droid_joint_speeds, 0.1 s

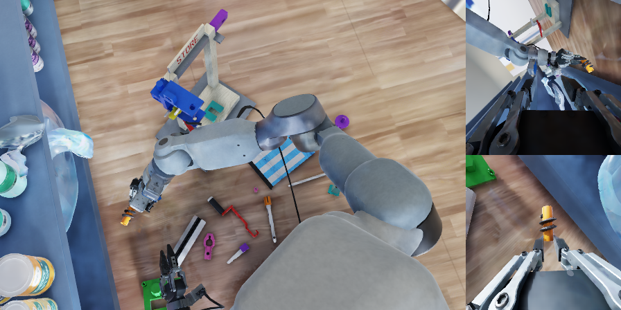R joints -18 73 -52 59 -4 -3 -34, 487 88 86, 15 56 -82, 89 27 35, 20. L joints 98 -47 3 -102 97 26 -26, 295 106 253, 85 -51 -12, 17 47 -87, 51. Camera 116 44 1433, 19 -20 -96, -72 -69 0

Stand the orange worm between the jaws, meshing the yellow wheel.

[-0.24, -0.33, 0.32, 0.53, 0.48, -0.27, 0.01, 1.00, -0.06, -0.49, -0.21, 0.24, 0.76, 0.06, 0.49, 0.50]
